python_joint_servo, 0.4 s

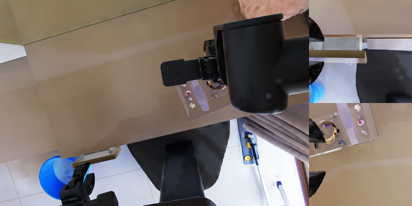R joints -68 -47 86 -136 -60 89 3, 279 -154 143, 5 3 -100, 100 -4 5, 49. L joints 64 65 -33 -146 -43 63 -13, 12 281 44, 21 1 -98, -98 -5 -21, 33. Camera 294 -64 855, -13 10 -99, -21 -98 -8
right.servo_j([-1.193, -0.824, 1.502, -2.369, -1.055, 1.557, 0.054])
right.gripper.move(0.049)
left.servo_j([1.114, 1.140, -0.573, -2.550, -0.745, 1.107, -0.228])
left.gripper.move(0.033)

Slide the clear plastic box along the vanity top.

right.servo_j([-1.400, -0.695, 1.726, -2.320, -1.048, 1.510, 0.171])
right.gripper.move(0.041)
left.servo_j([1.117, 1.143, -0.569, -2.550, -0.742, 1.107, -0.226])
